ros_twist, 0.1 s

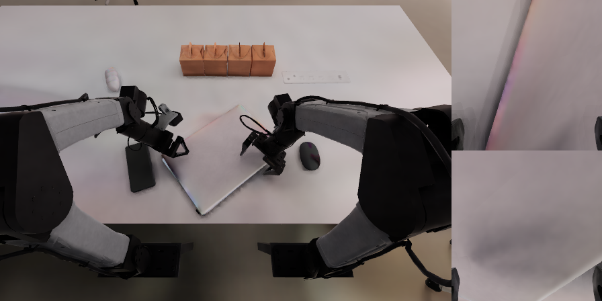R 279 -94 30, -15 43 -89, -60 -76 -27, 97. L 332 172 38, 10 -44 -89, -51 -79 34, 98. Camera 59 2 583, 43 0 -90, 0 -100 0

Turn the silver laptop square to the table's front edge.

right_twist: {linear: {x: 0.000, y: 0.000, z: 0.000}, angular: {x: 0.00, y: 0.00, z: 0.00}}
right_gripper: {position: 0.098}
left_twist: {linear: {x: 0.002, y: 0.004, z: 0.001}, angular: {x: 0.00, y: 0.00, z: 0.00}}
left_gripper: {position: 0.098}
